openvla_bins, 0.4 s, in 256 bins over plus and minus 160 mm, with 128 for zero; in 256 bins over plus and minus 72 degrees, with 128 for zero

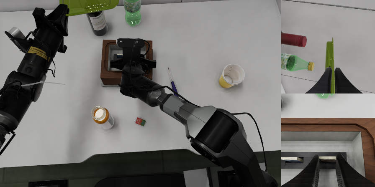R -23 -126 843, -1 -44 90, 100 1 1, 20. L -195 -208 613, 26 -89 37, -8 -41 -91, 3. Camera 862, 0 -26 -97

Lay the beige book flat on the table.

126 129 86 128 117 134 21 128 128 128 128 128 128 0
